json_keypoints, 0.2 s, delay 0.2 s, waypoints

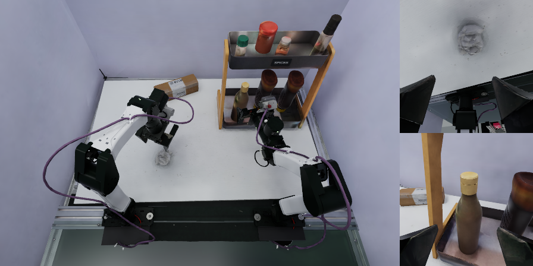R 417 -192 201, 96 28 5, 28 -96 0, 94. L 269 196 137, 14 -6 -99, -39 -92 0, 95. Camera -161 19 949, 51 0 -86, 0 -100 0
{"right": {"points": [301.8, -225.9, 195.4, 400.7, -137.3, 201.3, 432.9, -246.8, 200.9]}, "left": {"points": [251.8, 203.0, 255.9, 246.7, 143.2, 137.2, 291.1, 249.0, 137.5]}}

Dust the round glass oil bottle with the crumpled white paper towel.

{"right": {"points": [286.7, -233.6, 182.5, 384.7, -143.6, 179.8, 418.2, -253.9, 179.9]}, "left": {"points": [252.0, 203.8, 256.0, 246.4, 143.3, 137.7, 291.5, 248.9, 137.3]}}
